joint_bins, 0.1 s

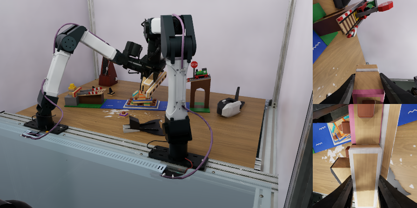R joints 39 91 86 -65 -1 39, 275 -75 190, 25 23 -94, 4 -97 -23, 31. L joints -30 115 80 10 56 -54, 380 -73 184, 2 -97 -23, -24 -23 94, 31. Camera -722 -550 503, 85 38 -37, 41 -91 0

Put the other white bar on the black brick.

128 128 128 128 128 128 54 128 128 128 128 128 128 52
